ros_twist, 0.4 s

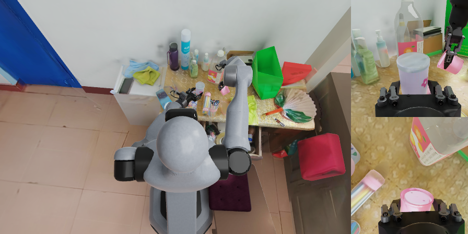R 641 -335 79, 15 -1 -99, 54 -83 10, 65. L 609 -155 106, 70 -63 -34, -67 -74 0, 59. Camera -189 12 1254, 46 1 -89, -3 -100 -2

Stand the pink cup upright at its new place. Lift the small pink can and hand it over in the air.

right_twist: {linear: {x: 0.037, y: -0.037, z: 0.000}, angular: {x: 0.46, y: -0.94, z: -0.31}}
right_gripper: {position: 0.048}
left_twist: {linear: {x: 0.000, y: 0.000, z: 0.000}, angular: {x: 0.00, y: 0.00, z: 0.00}}
left_gripper: {position: 0.042}
